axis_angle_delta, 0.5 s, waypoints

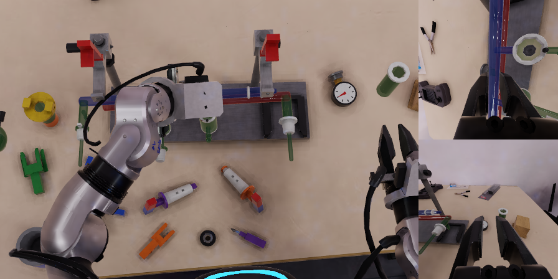R 299 -246 163, 99 2 -15, 2 -100 -1, 20. L 401 49 89, 40 -32 -86, -90 0 -43, 16. Camera 82 29 927, 28 -2 -96, -6 -100 0

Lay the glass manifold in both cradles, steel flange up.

right position: 0.0 0.0 0.0; gripper: 2.0
left position: 0.4 -0.2 0.8; rotation: -0.47 -0.88 -0.02 1.7; gripper: 0.0
